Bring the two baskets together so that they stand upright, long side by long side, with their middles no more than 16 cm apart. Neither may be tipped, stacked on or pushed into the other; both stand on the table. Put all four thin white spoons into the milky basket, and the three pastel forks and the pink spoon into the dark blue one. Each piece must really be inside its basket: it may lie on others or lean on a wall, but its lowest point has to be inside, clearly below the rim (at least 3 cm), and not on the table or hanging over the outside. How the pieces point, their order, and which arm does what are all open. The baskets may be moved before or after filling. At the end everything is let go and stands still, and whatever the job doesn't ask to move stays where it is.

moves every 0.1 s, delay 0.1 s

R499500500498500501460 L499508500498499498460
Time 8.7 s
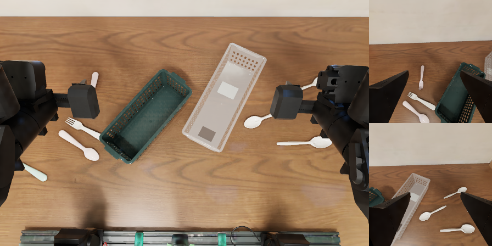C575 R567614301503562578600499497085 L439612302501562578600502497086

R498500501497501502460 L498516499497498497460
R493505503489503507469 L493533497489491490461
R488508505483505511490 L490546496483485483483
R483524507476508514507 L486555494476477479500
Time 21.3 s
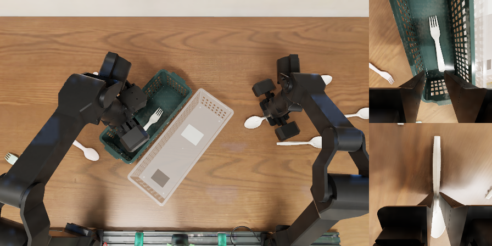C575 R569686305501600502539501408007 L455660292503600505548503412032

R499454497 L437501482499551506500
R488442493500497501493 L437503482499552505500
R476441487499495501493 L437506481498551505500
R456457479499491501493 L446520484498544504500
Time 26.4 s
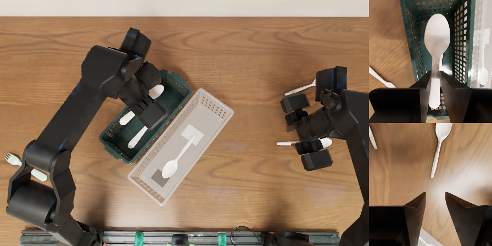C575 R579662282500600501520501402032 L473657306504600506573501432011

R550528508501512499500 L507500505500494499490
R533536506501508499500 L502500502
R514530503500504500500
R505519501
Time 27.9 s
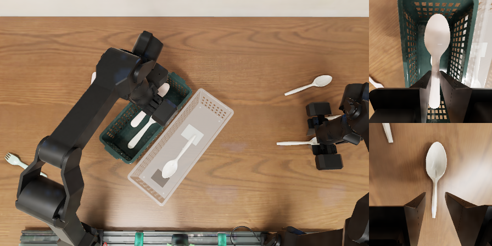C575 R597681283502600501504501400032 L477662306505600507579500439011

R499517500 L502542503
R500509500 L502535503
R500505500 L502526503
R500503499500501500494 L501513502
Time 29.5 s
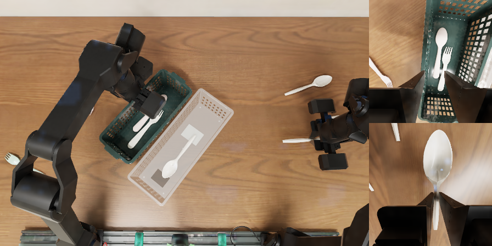C575 R593668283502600502507502400007 L464660311503600505586500449032

R438473498501483499493 L431499524497479501500
R427489499501481499493 L432505525497479501500
R427496499501480499493 L433511524497479502500
R427500498501480499493 L447525518498484501500
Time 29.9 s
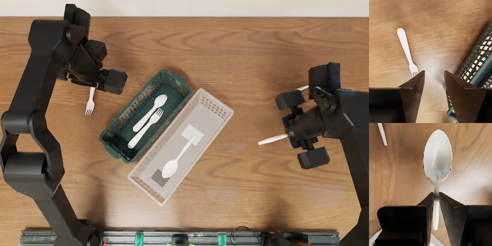C575 R568658283503600504530503405007 L437662322501600501597500477032

R426500499502480499493 L461535514499489501500
R426499499502480498493 L481533508499494501500
R426498500501480498493 L493525504
R426499499501480498493 L500511501
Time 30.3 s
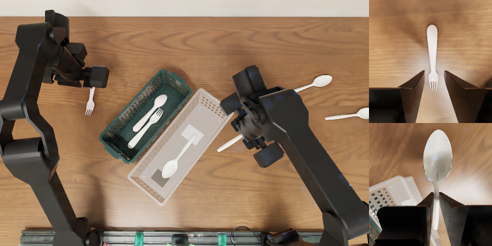C575 R538658284503600507556504417007 L424674326499600499600501492032

R427499499501480498493 L500504500
R436499499501483498493
R444498499500485498493
R465499500500491498493
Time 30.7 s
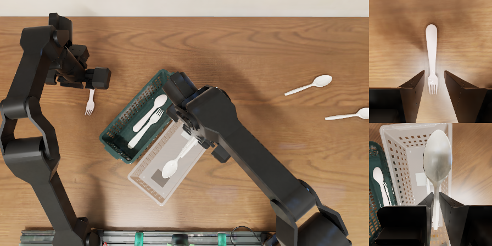C575 R510658284504600509576503435007 L424676327499600499600501492032

R482499500500495499493
R495500501
hold
hold
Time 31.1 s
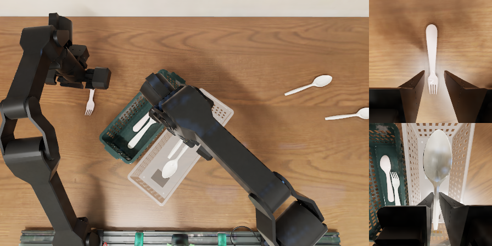C575 R503658285505600509580502439007 L424676327499600499600501492032

hold
R499503499 L500504500500499500500
R497506497 L499508500500498500500
R497518497 L499518500500497499500
R497529498 L498525500500497499500
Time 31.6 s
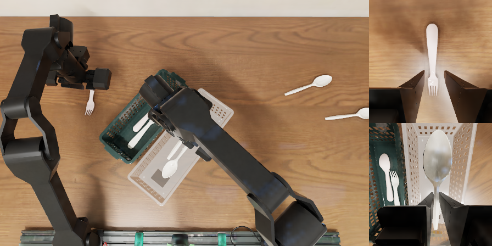C575 R503661284505600509580502440007 L424678326499600499600501494032

R499538501 L499524499
R501543503 L500517500
R501535504 L501509500
R501526503 L500505500
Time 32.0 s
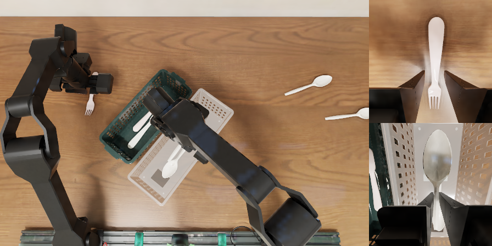C575 R503676285505600509580502440007 L423686326499600499600501495032

R500513501 L500503500500500500494
R500506501 L500502500500500500494
R500501500501500500514 L500501500500500500472
R500500500501500500511 L500500500500500500476
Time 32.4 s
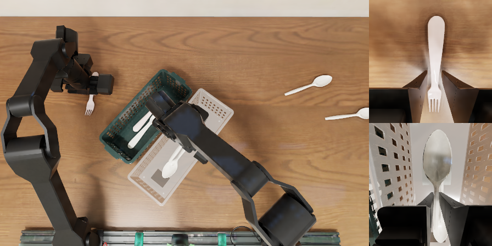C575 R503680285505599509580502440007 L423687326499600499600501495013

R500495499500500500510 L500500500500500500487
R500489499 L500501500500500500489
R501471499 L500496500500500500489
R501456498 L500490500500500500489
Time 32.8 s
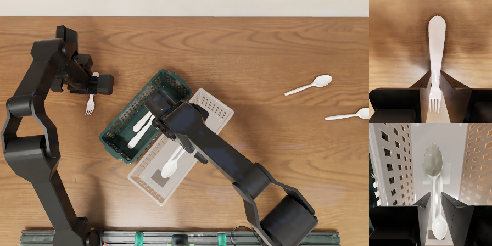C575 R503676285505599509580502440017 L423686326499600499600501495011

R511457504501502500515 L501470499
R523467509501504498515 L501453498
R542483521502507497507 L511441492500504501490
R556494528502509496500 L522440485499508501490
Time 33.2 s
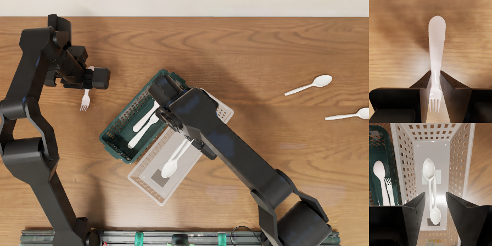C575 R511661288507599510577501436032 L425670325499600498600501494011

R565501533502511495500 L541458476498516502490
R566500533503511495500 L553475468498521502490
R567499533503511495500 L562491463497524502490
R567499534503511495500 L563498463497525501490
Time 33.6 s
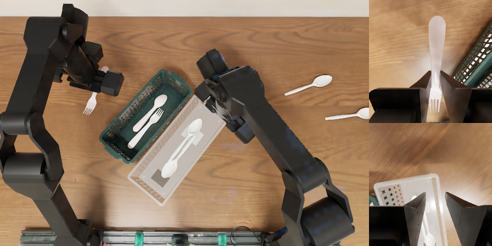C575 R535661299514598511567499426032 L441658315497600497596502472011

R567499534503511495500 L560501464497524501490
R566499534504511495500 L557501466497523501490
R566499534504511496500 L540500475497516501490
R567498534504511496500 L526500484498510500490
